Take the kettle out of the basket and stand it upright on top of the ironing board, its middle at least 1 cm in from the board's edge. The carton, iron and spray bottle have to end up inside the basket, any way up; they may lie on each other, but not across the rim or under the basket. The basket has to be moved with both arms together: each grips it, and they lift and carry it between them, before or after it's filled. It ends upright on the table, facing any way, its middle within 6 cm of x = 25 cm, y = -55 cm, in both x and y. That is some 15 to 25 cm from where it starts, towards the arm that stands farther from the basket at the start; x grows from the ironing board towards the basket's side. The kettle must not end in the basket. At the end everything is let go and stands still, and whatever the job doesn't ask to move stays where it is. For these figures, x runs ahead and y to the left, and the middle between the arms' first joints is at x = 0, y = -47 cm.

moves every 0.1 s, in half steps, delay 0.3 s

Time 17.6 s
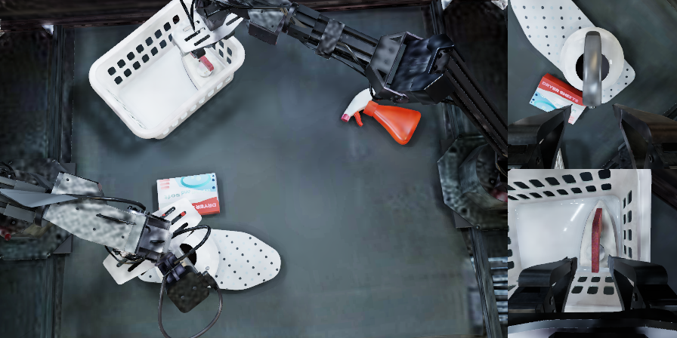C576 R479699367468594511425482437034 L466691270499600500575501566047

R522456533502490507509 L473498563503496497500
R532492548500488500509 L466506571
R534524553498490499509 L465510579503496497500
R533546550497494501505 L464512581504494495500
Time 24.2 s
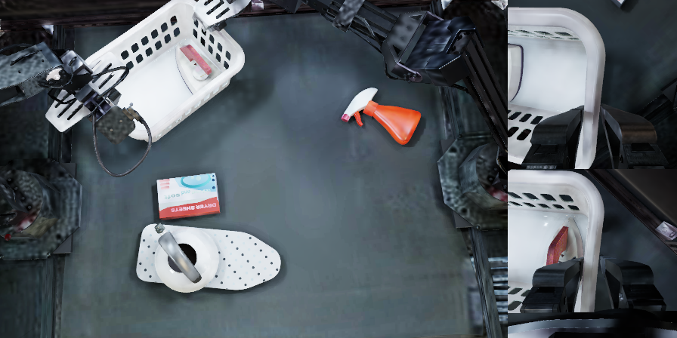C576 R485702379462592506434477428017 L437698331508599507568490573013

R494478494
R492484493
R494488494
R494492494
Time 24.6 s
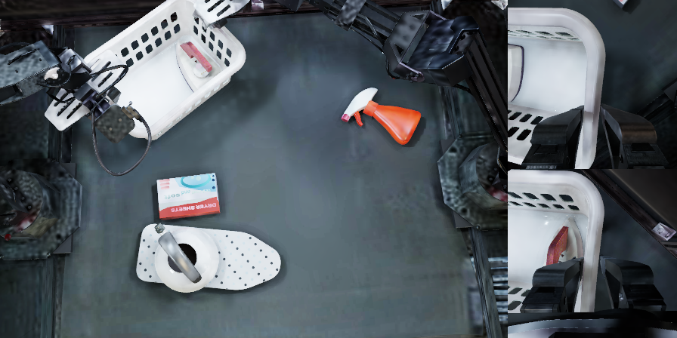C576 R485699380462592507434479428017 L438697331509599508568488573013

R494492494
R496494494
R496494494
R496496494
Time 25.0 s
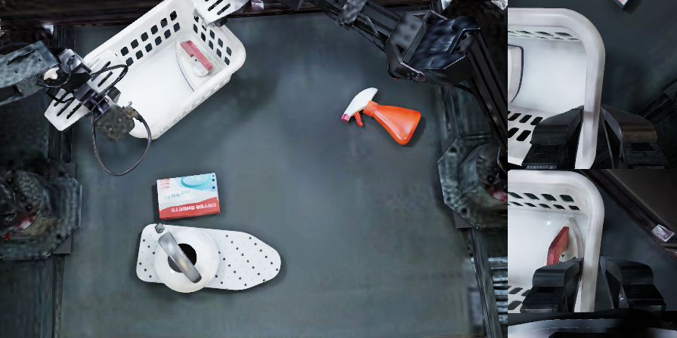C576 R485698380461592508435479427017 L438696331509599508568488573013

R496496492
R496498492
R496500494
R498500495
R498502495
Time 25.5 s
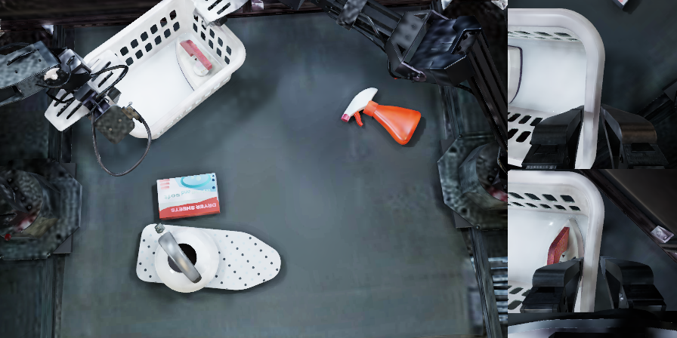C576 R485698380461592508435479427017 L438696331509599508568488573013

R519500488 L522502491
R541502481 L546500485
R560498475499498497490 L569498480503498499490
R569504478499496497490 L578498479503496499490
R548510483 L555496488
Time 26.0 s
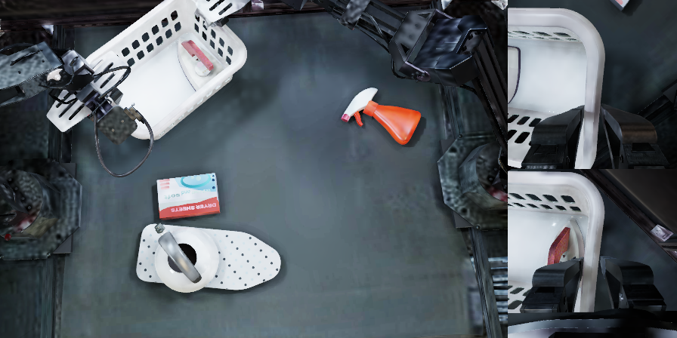C576 R488697379460591509436479426017 L441697329508599507568489573014

R552512485 L557496491
R563516484497498497490 L565496491503496497490
R547516487 L551496495503496497490
R553518489 L554496496503496497490
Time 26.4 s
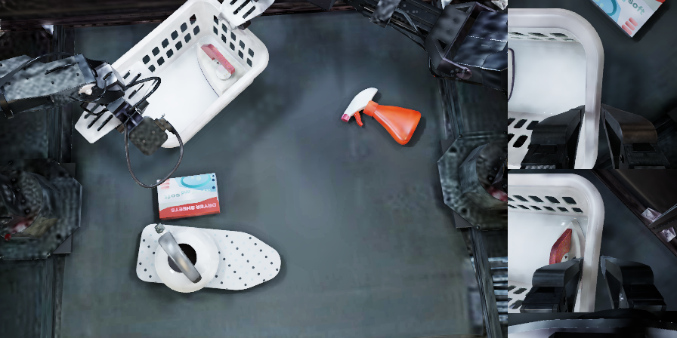C576 R497695376460591509438480425017 L452697326508599507567490574014

R565520490498500495490 L567494497504496495490
R550520490498500495490 L553494500503496497490
R555522494496498494490 L557494506504496495490
R566524498496498494490 L570494506504496495490
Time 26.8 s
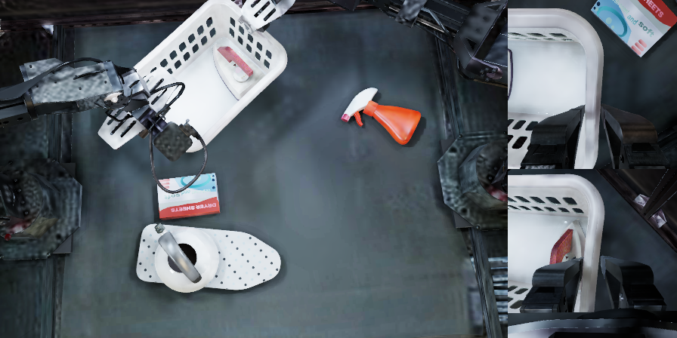C576 R507694374459591509439480423017 L462698323508599508566489575014

R580526503496498494490 L581494510504496495490
R583524506496500494490 L586492516503496497490
R581526517496500494490 L582490525503494497490
R579528522494500494490 L580490531504494495490
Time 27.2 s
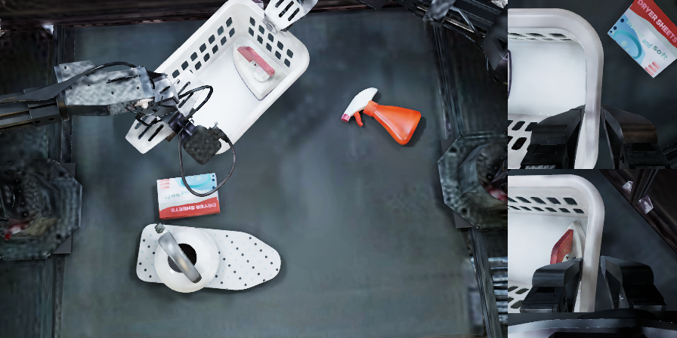C576 R517692375460591509441481422017 L474698322508599509564488576014

R577530528494500494490 L578494537504494495490
R578532532493500495490 L579494541504494495490
R573542528491500495490 L571502538504494495490
R565548526490500492490 L561506537504494495490
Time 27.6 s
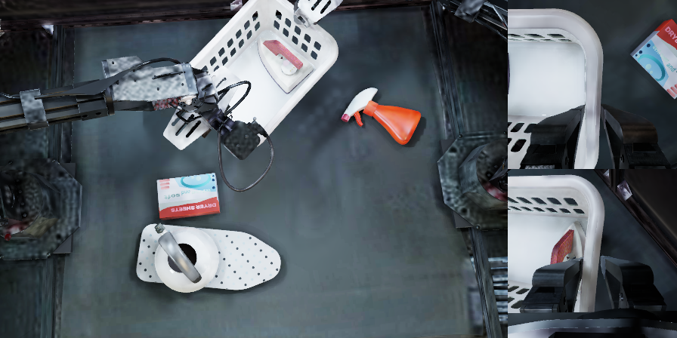C576 R528692378460591510443483420017 L486699325508599509563488577015

R548548515490502492490 L540502529504496495490
R539554510489504494490 L528504527504496495490
R535562508489506494490 L519508524
R532560505489506494490 L519508524502498494490
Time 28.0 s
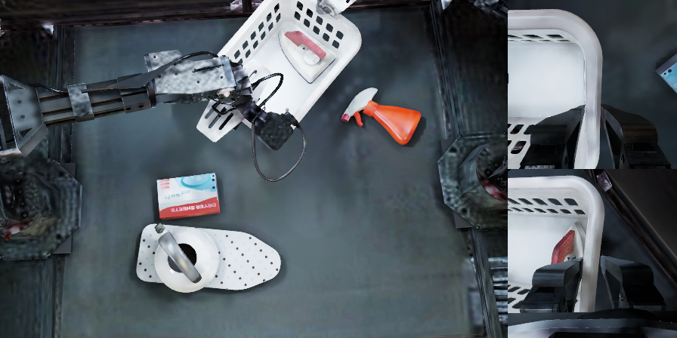C576 R538693384459591509445484418017 L499702330508599510561487578015

R526556503489506494490 L513502522
R521556501489506494490 L508500520502496494490
R519556500489504494490 L503498520502496494490
R517558500488506493490 L501498520502496494490
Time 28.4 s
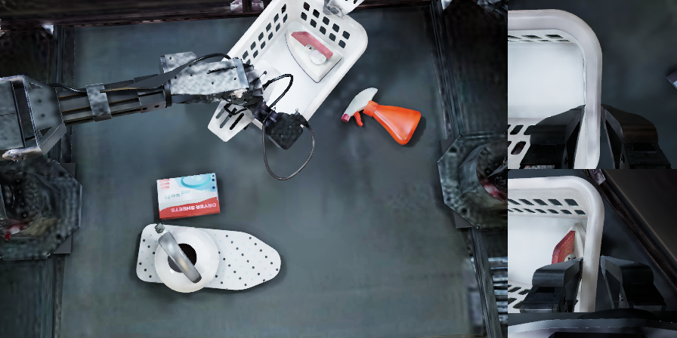C576 R541696385459591510445484418017 L502706331508599511561487578015

R518560498488506491490 L500500519502498494490
R518562498488506491490 L500500519
R518566498488504491490 L500502517
R517562495486504491490 L498496518
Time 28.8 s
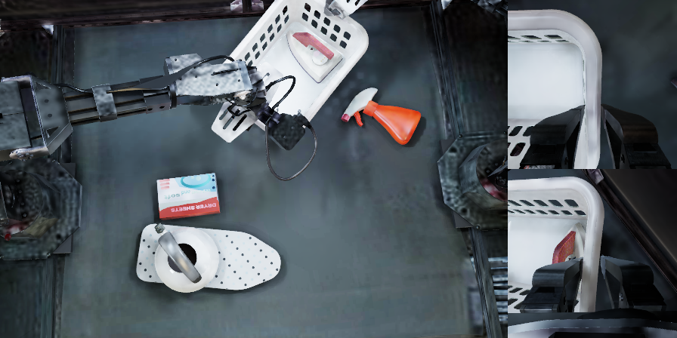C576 R542698386458590510445484418017 L503708331508599511561487578015

R514560497486504491490 L496492518
R517560495486504491490 L498492516
R517560495486504491490 L498492516
R518560496486504491490 L498492516
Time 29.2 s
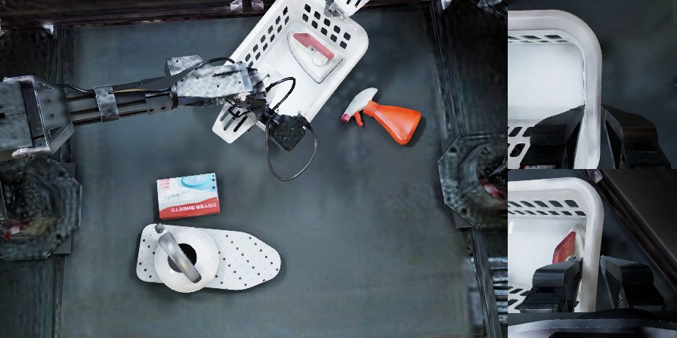C576 R542698386458590511445484418017 L503710331508599511561486578015

R518558496486504491490 L496494518
R517558495486504491490 L496492516
R517558495487504489490 L496494516
R515548493489502490490 L496492516
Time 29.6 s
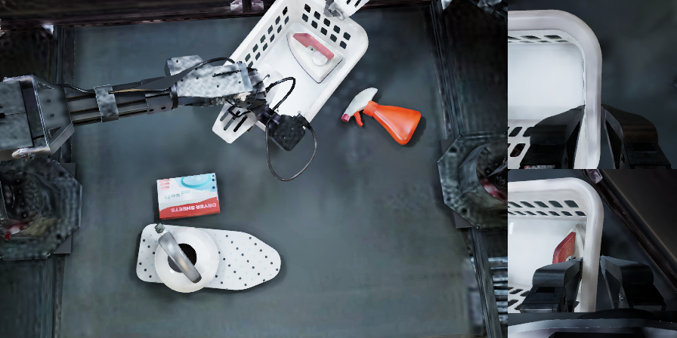C576 R541698386458590511445484418017 L503710331508599511561486578015

R514546490488502491490 L495494513
R514546490488502491490 L495494513
R514546490489502490490 L497492514
R517552493489502490490 L495492513
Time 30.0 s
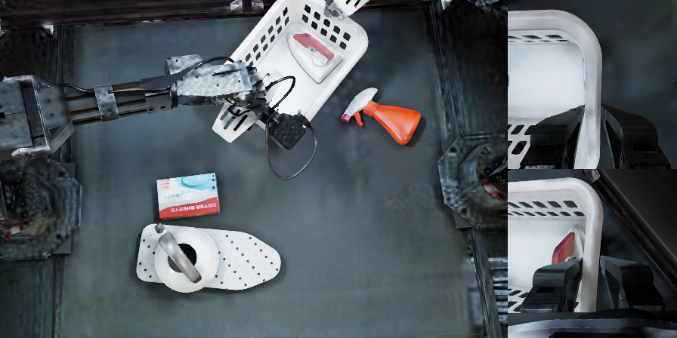C576 R542700387458590511444484419017 L503710332509599511561486578015

R517554495488502491490 L495492513
R518556496490502492490 L496492511
R520558497489500490490 L496488511
R521556495489500490490 L495490509
R519552494489500490490 L495490509
R518548492491500490490 L495490509
R518546492491500490490 L494492506
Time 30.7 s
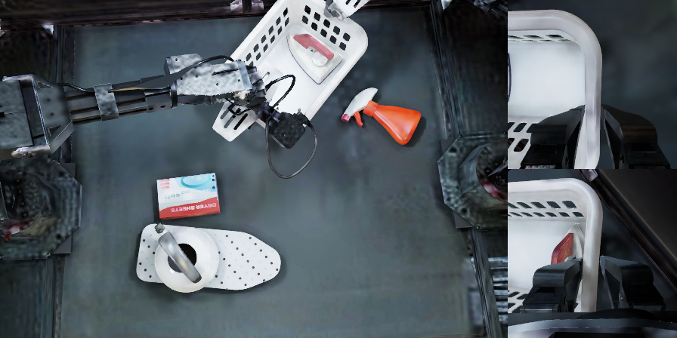C576 R542702387458590510444483419017 L503710332510599512560485578014

R516546491491498490490 L494490504
R518546492491500490490 L496492505
R515534493493498491490 L498492506
R515530495495498492490 L500492506
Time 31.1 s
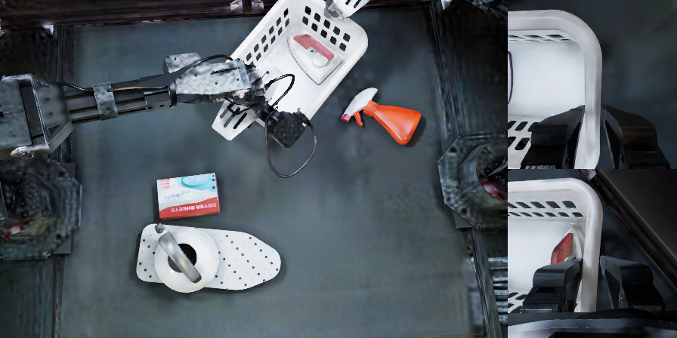C576 R542703387458590510443483420017 L503709333510599511561485578014

R515528495494498494490 L500494506
R512522496496500494490 L500494506
R511516498 L500494506
R511514498 L501496504
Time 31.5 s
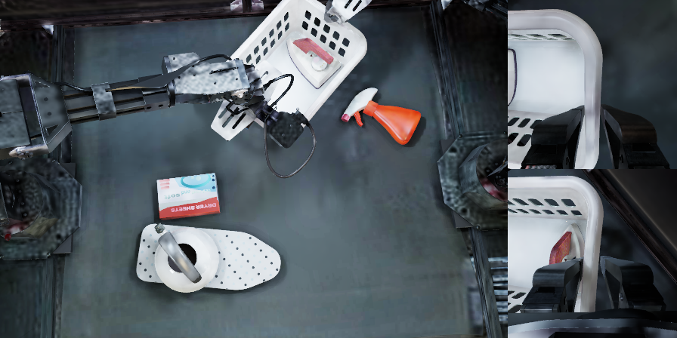C576 R543706387460591508443482420017 L503709332510599511561485578014

R511514498 L501496504
R511514500497500497528 L501496504500498500531
R511512500497500497528 L501496504500498500531
R508512501497502497522 L504496501501498498524
R509504512500506500505 L514496479499504497505
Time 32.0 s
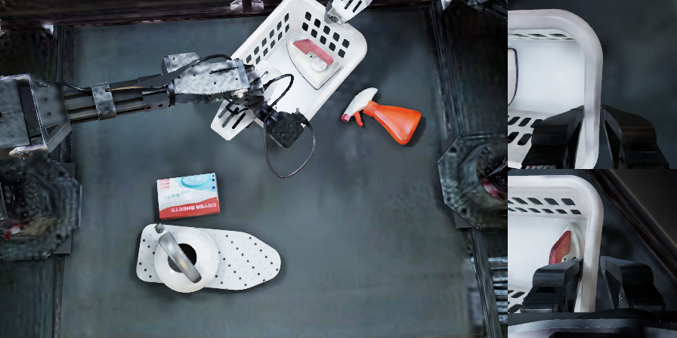C576 R543707386460592507444482419022 L502709333509599511560485578019

R508500513500506500500 L517498472499506497500
R508500513 L515500476499506497500
R507498511 L510502484
R502472507 L503474492
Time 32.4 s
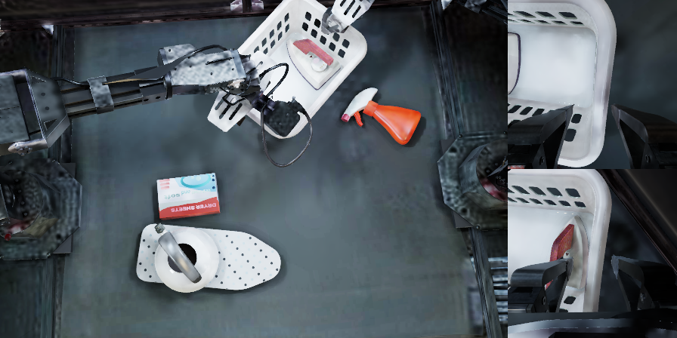C576 R543708385462592505445482418044 L501709336509599512558485580043

R499446504 L497450497
R501404498 L481434487500498500500
R502370494505498504500 L469432474500498500500
R516382474505498498500 L456450463496486492500
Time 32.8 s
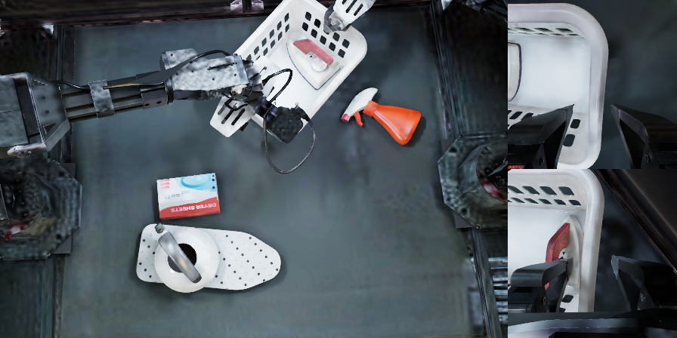C576 R545707385463593504443481420044 L502705334510599512559485579043

R526406458505496493500 L444472454494476487500
R518442468504496495500 L458494470495482492500
R517470457505494493505 L455508467496484492500
R525488443502494488505 L445516459495480492500
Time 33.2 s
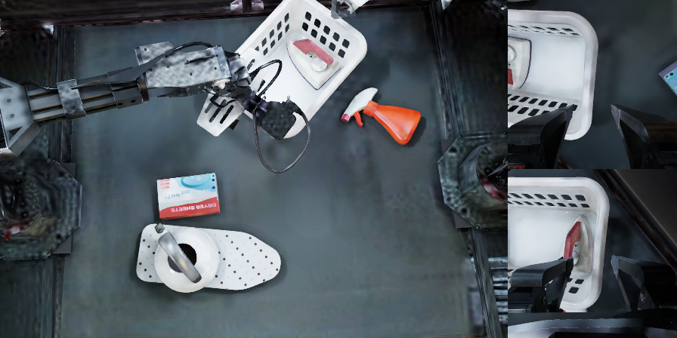C576 R548691382466594504442482420044 L496694329515598512552482584043

R532506429502494488505 L435522451493478489500
R535520427500494487500 L434526448493478491500
R535532432500494489500 L431536450492480493500
R534538436500494489500 L433542450492482493500
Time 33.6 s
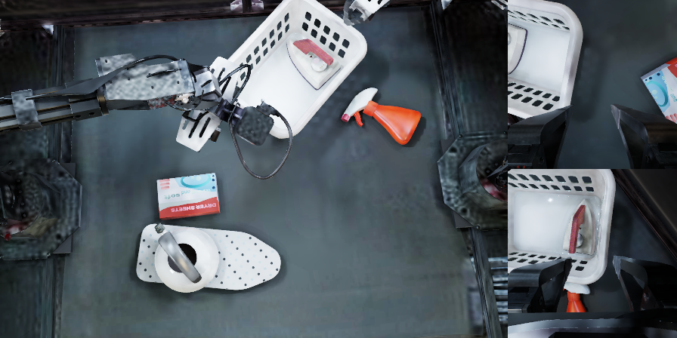C576 R553688373471596504443486419049 L488693322522597512539480590043

R532544439500494487500 L437546452492482493500
R531548439500492483500 L438550454492480493500
R530552441498492482507 L438554454491478490495
R531554443498492482507 L439556457490474488495
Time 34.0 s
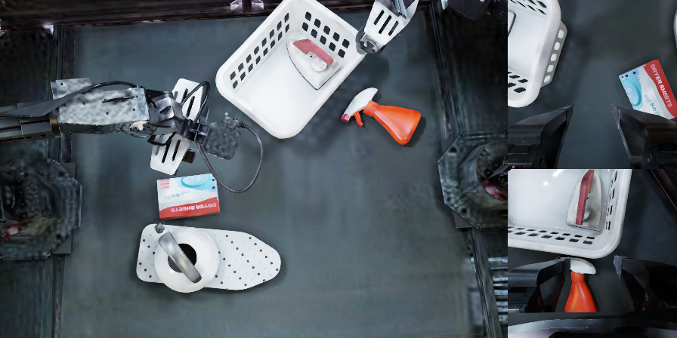C576 R559695363478598503444490418050 L478696313528595511526482595043

R530556445500492483506 L439560457487474489500
R528556446500492483500 L437564456486476491500
R528556446499492485500 L437566456488478491500
R528556451499492485500 L440564459490478492500
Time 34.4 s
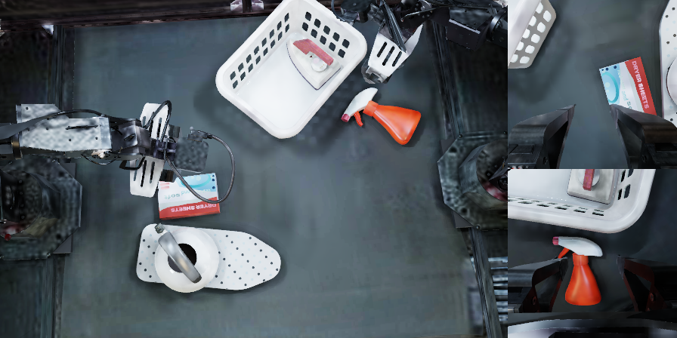C576 R565704353489599501446494416057 L469702306537593510508486599039

R519538464499494491500 L456552474494488498500
R514530473498496493500 L461548479494490500500
R514526478498496493500 L460548481493490502500
R513526477498496493500 L463548480495490502500
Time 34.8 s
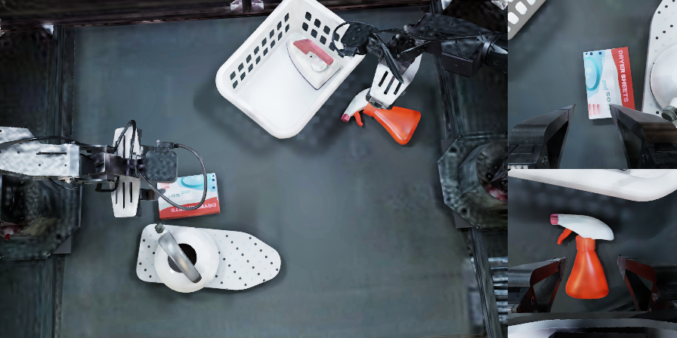C576 R569713345497600499449498414058 L461708298544589509494493600039

R510524478498496493500 L466544481497494503500
R507518486499498496500 L469540485497496503500
R506512489 L472536490499496504500
R505508493 L475534493499496504500
